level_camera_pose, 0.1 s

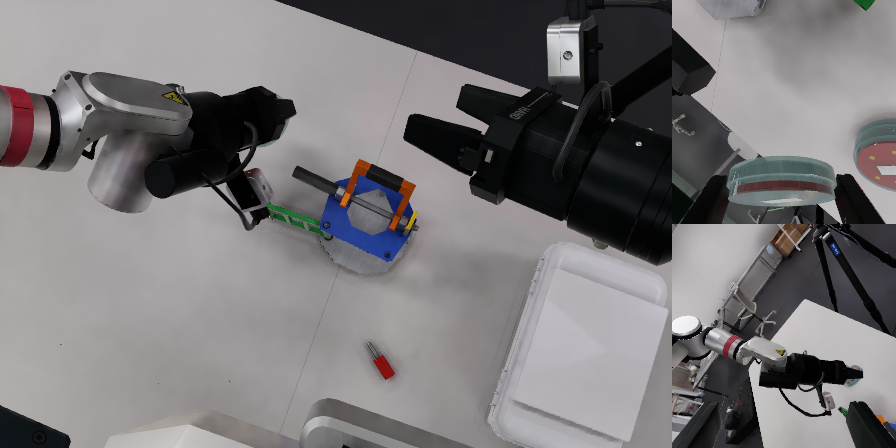R 89 606 180, -83 31 46, 52 71 48, 87. L -97 956 286, 40 84 36, -86 48 -17, 72. Camera 1067, 0 99 16, 100 0 0
R522651295417531546552571548087 L476739321540584536414548483072

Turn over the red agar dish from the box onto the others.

R522651295417531546552571548088 L466746322522588542404526496055
